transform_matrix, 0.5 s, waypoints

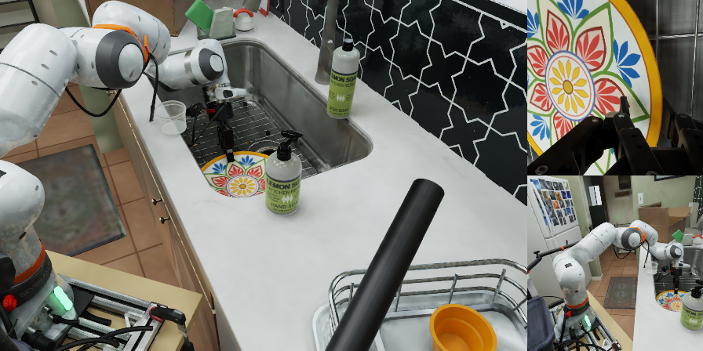R 169 618 52, 34 -46 -82, -50 65 -57, 32. Camera 592 -307 884, -24 71 -67, 95 32 0
matrix: -0.795 -0.504 0.338 0.169 -0.607 0.648 -0.460 0.618 0.012 -0.571 -0.821 0.052; gripper: 0.032

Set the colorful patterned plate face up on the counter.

matrix: -0.795 -0.503 0.338 0.169 -0.606 0.649 -0.460 0.618 0.012 -0.571 -0.821 0.052; gripper: 0.000
